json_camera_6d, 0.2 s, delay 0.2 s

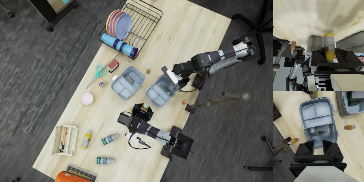R 223 -46 1146, -36 42 83, -57 -81 16, 32. L 54 103 1163, 30 -42 86, -90 -44 10, 39. Camera 1244, -1 -19 -98
{"right": {"position": [0.223, -0.046, 1.146], "rotation": [-0.737, 0.422, -0.528, -0.572, -0.805, 0.155], "gripper": 0.032}, "left": {"position": [0.054, 0.103, 1.163], "rotation": [-0.334, 0.797, 0.503, -0.895, -0.436, 0.096], "gripper": 0.039}}

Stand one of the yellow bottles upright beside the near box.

{"right": {"position": [0.223, -0.046, 1.146], "rotation": [-0.737, 0.421, -0.528, -0.571, -0.806, 0.154], "gripper": 0.032}, "left": {"position": [0.049, 0.105, 1.183], "rotation": [-0.350, 0.791, 0.502, -0.895, -0.440, 0.070], "gripper": 0.000}}
